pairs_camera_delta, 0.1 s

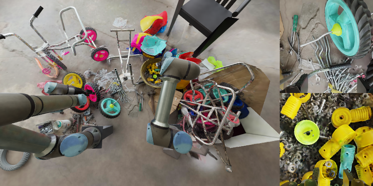R 255 -297 1263, -7 22 97, -26 -95 19, 35. L -444 12 906, 42 15 90, -90 22 38, 70. Camera 1290, 1 -23 -97

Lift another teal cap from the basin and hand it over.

R: position x=+3 y=-7 z=+4 rotation rx=+0.3 ry=+0.1 rz=+0.4 grip=+1 | L: position x=+0 y=+0 z=+0 grip=-1
